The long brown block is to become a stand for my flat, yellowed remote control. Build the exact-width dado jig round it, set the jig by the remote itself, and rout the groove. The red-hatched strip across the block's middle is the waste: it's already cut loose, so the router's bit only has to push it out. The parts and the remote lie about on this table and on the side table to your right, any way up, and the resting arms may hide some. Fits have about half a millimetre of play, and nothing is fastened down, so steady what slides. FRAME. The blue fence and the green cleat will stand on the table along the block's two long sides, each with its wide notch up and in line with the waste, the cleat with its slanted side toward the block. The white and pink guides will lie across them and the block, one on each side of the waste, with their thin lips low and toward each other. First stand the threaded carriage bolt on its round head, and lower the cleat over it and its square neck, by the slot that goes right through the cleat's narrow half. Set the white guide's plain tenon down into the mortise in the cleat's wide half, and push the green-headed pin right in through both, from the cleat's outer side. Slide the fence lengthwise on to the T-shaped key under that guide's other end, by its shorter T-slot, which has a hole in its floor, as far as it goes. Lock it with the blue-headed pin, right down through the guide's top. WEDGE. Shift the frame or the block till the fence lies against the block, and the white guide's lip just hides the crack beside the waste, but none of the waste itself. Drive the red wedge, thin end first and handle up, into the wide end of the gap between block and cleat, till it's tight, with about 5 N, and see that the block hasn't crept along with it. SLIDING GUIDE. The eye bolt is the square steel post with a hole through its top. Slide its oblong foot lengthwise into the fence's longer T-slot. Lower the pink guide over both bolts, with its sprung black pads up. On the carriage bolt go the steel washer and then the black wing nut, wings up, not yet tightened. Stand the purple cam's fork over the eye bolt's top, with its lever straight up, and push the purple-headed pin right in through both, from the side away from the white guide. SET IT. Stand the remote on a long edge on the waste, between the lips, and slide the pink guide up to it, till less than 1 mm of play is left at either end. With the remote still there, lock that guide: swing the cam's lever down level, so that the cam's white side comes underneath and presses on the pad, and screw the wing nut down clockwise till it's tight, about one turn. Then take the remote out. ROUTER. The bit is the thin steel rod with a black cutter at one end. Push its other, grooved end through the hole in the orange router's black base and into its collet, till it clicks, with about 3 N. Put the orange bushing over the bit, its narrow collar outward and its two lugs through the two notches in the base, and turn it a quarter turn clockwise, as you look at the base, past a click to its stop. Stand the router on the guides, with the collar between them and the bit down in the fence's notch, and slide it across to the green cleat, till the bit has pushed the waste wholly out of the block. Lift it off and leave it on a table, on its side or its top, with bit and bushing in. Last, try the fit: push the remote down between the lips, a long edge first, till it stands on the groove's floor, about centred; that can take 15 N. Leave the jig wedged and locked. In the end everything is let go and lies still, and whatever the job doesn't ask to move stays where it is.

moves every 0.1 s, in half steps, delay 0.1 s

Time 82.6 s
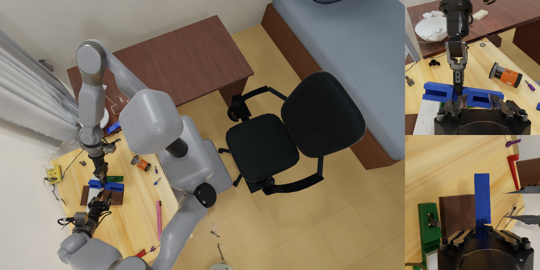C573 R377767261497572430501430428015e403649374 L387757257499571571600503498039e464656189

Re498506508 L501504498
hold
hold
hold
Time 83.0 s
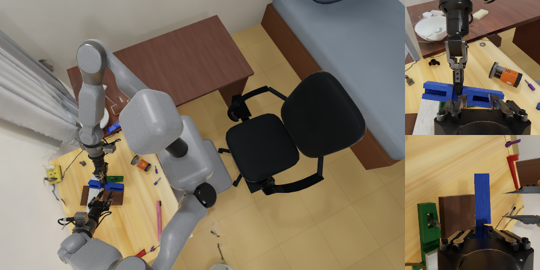C573 R377767261497572430501430428014e402650373 L387758256499571570600503498039e465657189

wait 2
R492498475496496499490 L500500484506484493490
R485496448492492500490 L501498467510470486490
R477494427488488499490 L508498457514458481480
R475494418484484498490 L509494459515450477485
R474494430485488500490 L513494460515450475491
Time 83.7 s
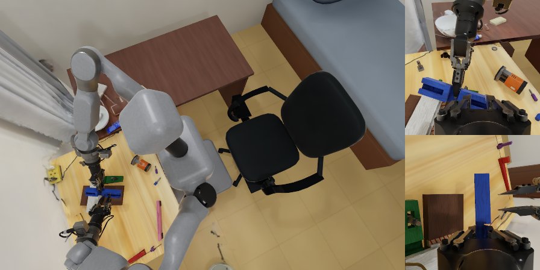C573 R374766250503566425505425434014e397653367 L387757250488566574597492523022e471657185

R480496447492494500490 L512494464517450476500
R492498471 L512494466517450478500
R497498489 L514496466515450477500
L513494468515450477500
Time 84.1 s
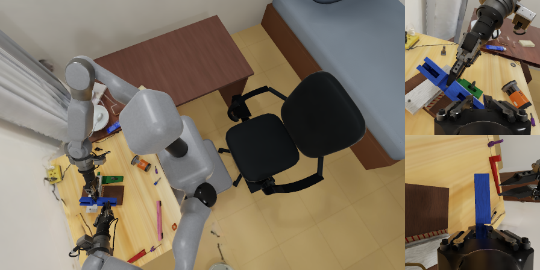C573 R371766241507563422508422438014e391657361 L388756241471562573578471555017e484658179

L512496470517450478500e570510480
L509498474517450478500e566512481
L508498477517452476500
L502502484517452478500
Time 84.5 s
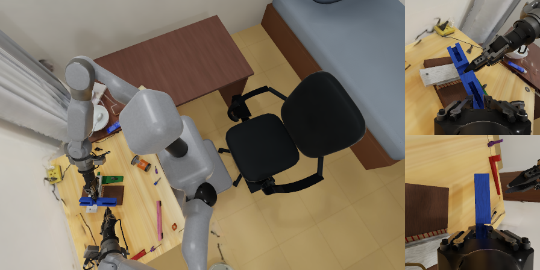C573 R371765241507563422508422438014e391657361 L389756233453561564541450577017e498659176

L497506487517450478500
L495516505514462481500
L487520515510472486500
L494514515504488493500
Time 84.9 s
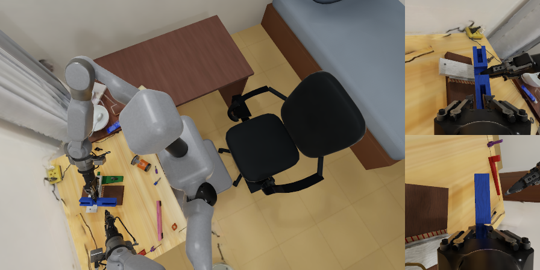C573 R371765241507562422508422438014e391657361 L386758231443562555512440579017e502658177

L503504513
L500500506
L500500506
L500498506
L501498504
L501498504
L501498504
L501498504
L501498504
L501498504
hold
